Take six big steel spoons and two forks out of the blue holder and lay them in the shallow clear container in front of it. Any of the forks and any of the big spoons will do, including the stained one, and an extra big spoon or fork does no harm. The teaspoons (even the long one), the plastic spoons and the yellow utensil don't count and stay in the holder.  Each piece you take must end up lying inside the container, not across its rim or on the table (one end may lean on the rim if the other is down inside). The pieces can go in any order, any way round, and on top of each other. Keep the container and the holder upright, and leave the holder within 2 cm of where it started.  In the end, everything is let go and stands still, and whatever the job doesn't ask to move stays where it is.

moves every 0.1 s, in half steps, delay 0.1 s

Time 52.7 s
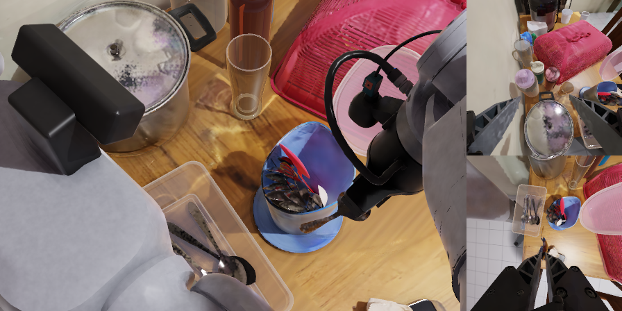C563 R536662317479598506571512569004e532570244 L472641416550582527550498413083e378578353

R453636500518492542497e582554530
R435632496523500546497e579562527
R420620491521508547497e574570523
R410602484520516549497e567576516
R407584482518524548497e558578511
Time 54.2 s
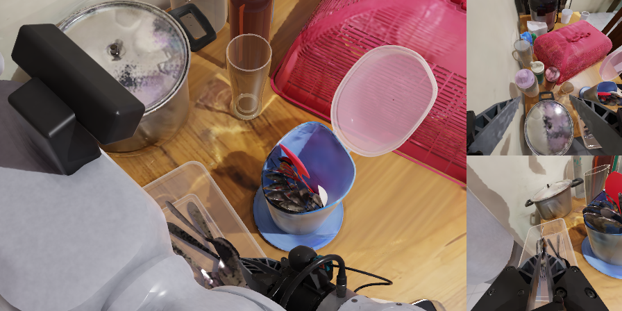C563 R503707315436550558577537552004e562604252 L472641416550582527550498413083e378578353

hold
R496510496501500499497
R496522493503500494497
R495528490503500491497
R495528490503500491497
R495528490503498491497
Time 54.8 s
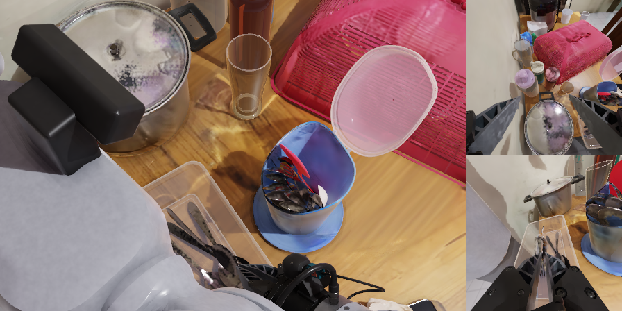C563 R502712314439552559578533553004e563607251 L472641416550582527550498413083e378578353

R497520492501500493497
R496520493500500494497
R493524493501498493497
R493528493501498493497
R494530492501500493497
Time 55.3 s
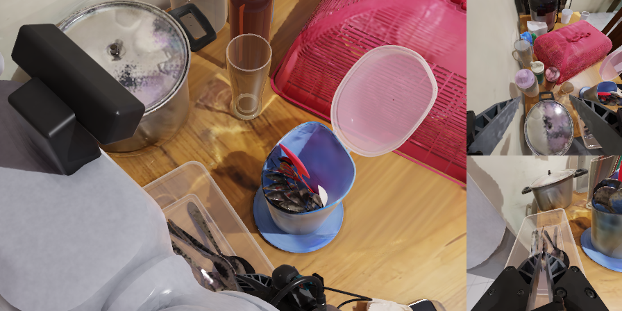C563 R501718312442556559580526554004e564612251 L472641416550582527550498413083e378578353

R494530492501500493497
R493520493501500496497
R493520496503500494497
R493526496501500493497
R494530495500500492497
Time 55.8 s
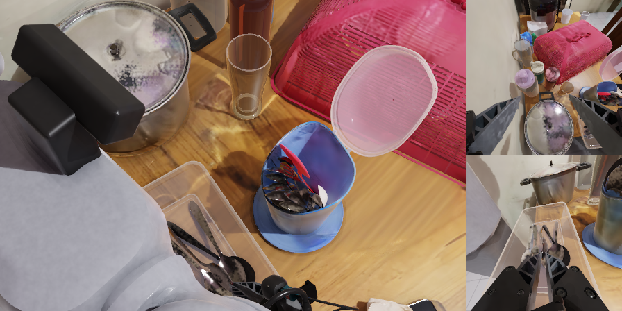C563 R500724311446558560581519555004e565618250 L472641416550582527550498413083e378578353

R493530493500500492497
R491530495501500493497
R491524495
R494512495500500497514
R498504496499498499511
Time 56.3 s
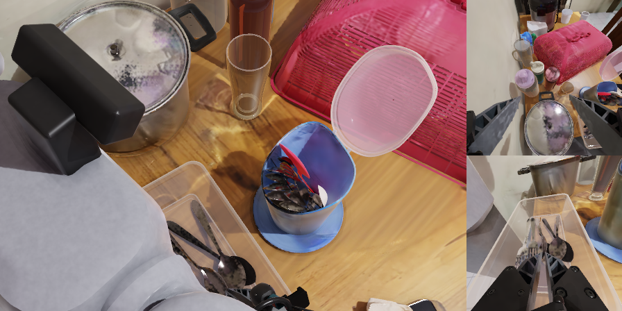C563 R499730310449561561582514555006e566624250 L472641416550582527550498413083e378578353

R499500499500500500508
hold
hold
hold
R509466511483498498500
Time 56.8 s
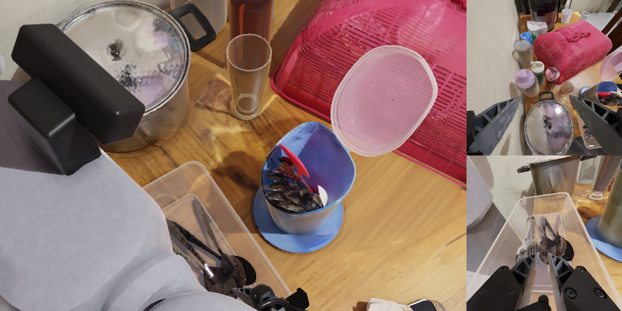C563 R499730310449561561582514555014e565619251 L472641416550582527550498413083e378578353

R518434522467496494500
R528408543469494490500
R531408543470492488500
R532410541470492485500
R534412543471492481500
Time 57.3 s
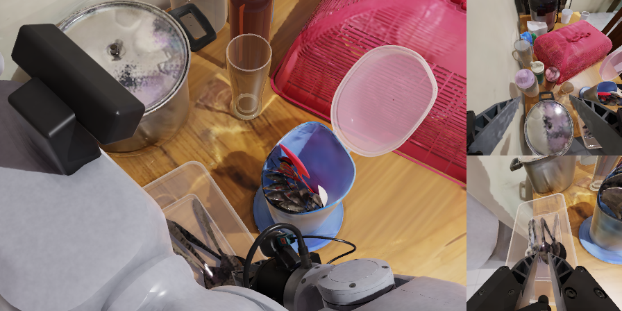C563 R503714315451578538582528550014e561599257 L472641416550582527550498413083e378578353

R535412544477494475500
R535414547481496471500
R540426557485500467500
R549436568488502464500
R537464551492500473500
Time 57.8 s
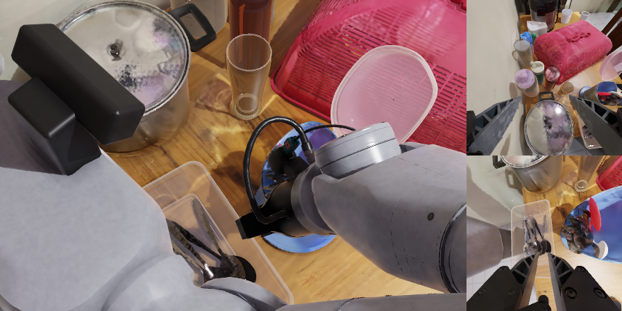C563 R511694326469593519588520544014e547577264 L472641416550582527550498413083e378578353

R521488530498500482500
R513500515497502489500
R510500512497502492500
R509498514500502492500
R506498511500502492500
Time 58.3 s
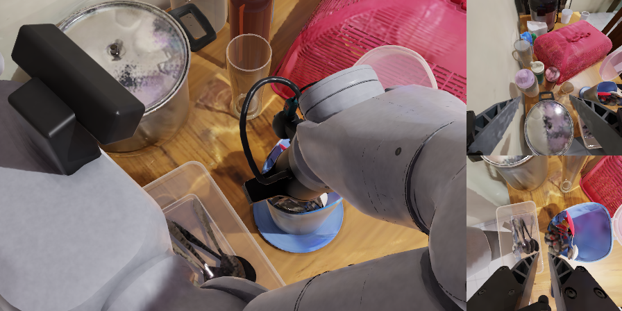C563 R516691333483597516591509541014e540571271 L472641416550582527550498413083e378578353

R507500510498500493500
R507500510498500493500
R506500511
R505498510498502496500
R504498507
